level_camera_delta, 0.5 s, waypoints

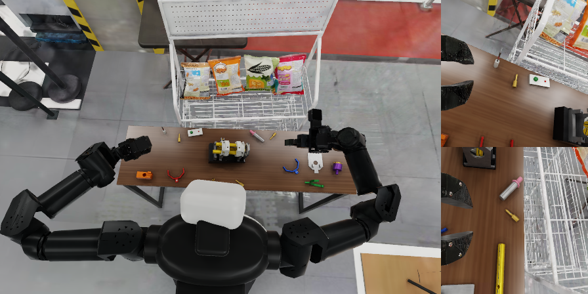R 320 1172 449, -26 93 27, 97 26 3, 37. L -338 1140 440, 24 83 51, 32 42 -85, 25. Camera 1327, -1 94 35, 100 1 0

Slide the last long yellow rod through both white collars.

R529516518479560518499 L498499500500500500501
